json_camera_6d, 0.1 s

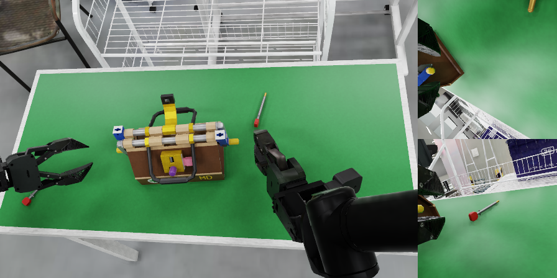R 107 4 863, -31 -58 76, 7 78 62, 29. L -280 39 915, 84 -22 50, -12 -96 -24, 40. Camera 915, -16 -41 -90
{"right": {"position": [0.107, 0.004, 0.863], "rotation": [0.949, -0.245, 0.197, 0.072, 0.778, 0.624], "gripper": 0.029}, "left": {"position": [-0.280, 0.039, 0.915], "rotation": [-0.536, -0.138, 0.833, -0.117, -0.965, -0.235], "gripper": 0.040}}

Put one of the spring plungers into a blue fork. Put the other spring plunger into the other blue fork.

{"right": {"position": [0.105, -0.001, 0.864], "rotation": [0.972, -0.080, 0.222, -0.069, 0.802, 0.593], "gripper": 0.030}, "left": {"position": [-0.295, 0.050, 0.910], "rotation": [-0.605, -0.003, 0.796, -0.161, -0.979, -0.126], "gripper": 0.040}}
